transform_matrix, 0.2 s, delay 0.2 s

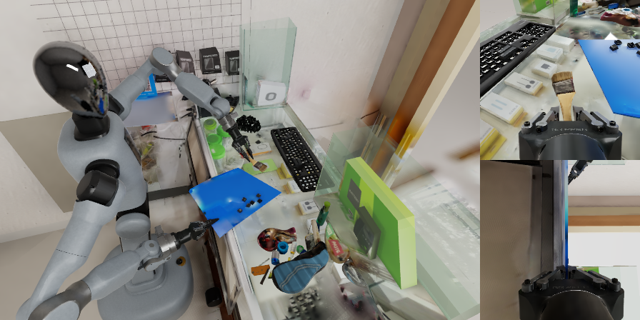R 347 -221 2, 97 25 0, 0 0 100, 4. L 590 73 14, 35 -68 -64, -90 -44 -2, 23. Camera 255 -861 983, 20 68 -70, 96 -28 0
right matrix: -0.253 -0.004 0.967 0.347 0.967 0.002 0.253 -0.221 -0.003 1.000 0.004 0.002; gripper: 0.004
left matrix: 0.267 -0.898 0.350 0.590 -0.585 -0.440 -0.682 0.073 0.766 -0.022 -0.642 0.014; gripper: 0.023

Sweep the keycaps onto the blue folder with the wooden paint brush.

right matrix: -0.257 -0.005 0.966 0.347 0.966 0.002 0.257 -0.219 -0.003 1.000 0.004 0.003; gripper: 0.031
left matrix: 0.266 -0.899 0.348 0.589 -0.588 -0.437 -0.681 0.072 0.764 -0.023 -0.644 0.012; gripper: 0.046
